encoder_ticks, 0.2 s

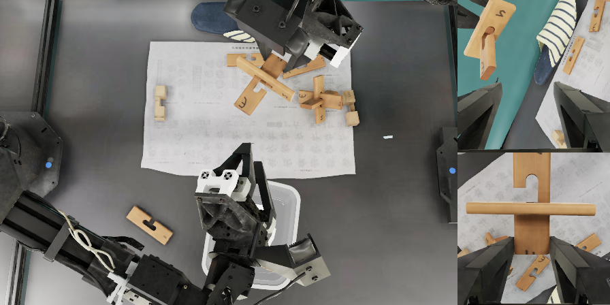R joints -24 13 -21 21 94 -78, 109 -35 275, -30 20 -93, 55 83 0, 27. L joints -28 26 -12 68 98 -45, -33 -3 253, 92 -23 -32, -39 -38 -84, 41. Camera -141 14 790, 22 3 -98, 3 -100 -2
1775,2197,1807,2288,3120,1163,27,1727,2345,1908,2823,3165,1535,41

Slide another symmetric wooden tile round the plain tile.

1793,2150,1891,2273,3038,1278,0,1702,2284,1975,2754,3113,1422,42
